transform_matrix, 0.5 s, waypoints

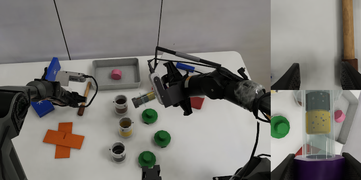R 268 -105 239, 49 43 -76, 71 31 63, 46. L 389 223 54, 41 -10 -91, -23 -97 1, 41. Camera -211 34 919, 58 -6 -81, -10 -99 0
right matrix: -0.506 0.709 0.491 0.268 0.849 0.311 0.427 -0.105 0.151 0.633 -0.759 0.239; gripper: 0.046
left matrix: 0.885 -0.227 0.406 0.389 -0.203 -0.974 -0.103 0.223 0.419 0.009 -0.908 0.054; gripper: 0.041

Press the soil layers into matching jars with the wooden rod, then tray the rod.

right matrix: -0.506 0.710 0.490 0.268 0.849 0.309 0.428 -0.104 0.152 0.633 -0.759 0.239; gripper: 0.000
left matrix: 0.901 -0.245 0.357 0.347 -0.227 -0.969 -0.093 0.194 0.369 0.003 -0.929 0.074
